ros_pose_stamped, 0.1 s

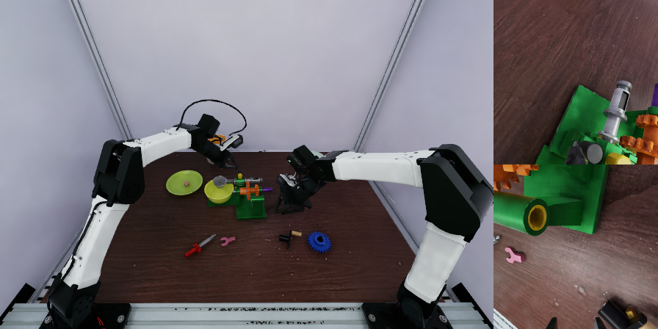R 280 -111 99, 2 50 -86, 21 -85 -49, 26. L 471 42 130, 14 -70 -70, -83 -48 30, 0. Camera -171 6 665, 77 -1 -63, 0 -100 1
right_pose: {position: {x: 0.2800, y: -0.1106, z: 0.0986}, orientation: {x: -0.960, y: -0.098, z: -0.039, w: 0.258}}
right_gripper: {position: 0.0258}
left_pose: {position: {x: 0.4708, y: 0.0418, z: 0.1303}, orientation: {x: 0.825, y: -0.412, z: 0.238, w: 0.304}}
left_gripper: {position: 0.0000}

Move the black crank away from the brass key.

right_pose: {position: {x: 0.2370, y: -0.1305, z: 0.0938}, orientation: {x: -0.994, y: 0.060, z: -0.022, w: 0.091}}
right_gripper: {position: 0.0260}
left_pose: {position: {x: 0.4754, y: 0.0555, z: 0.1366}, orientation: {x: 0.828, y: -0.412, z: 0.241, w: 0.294}}
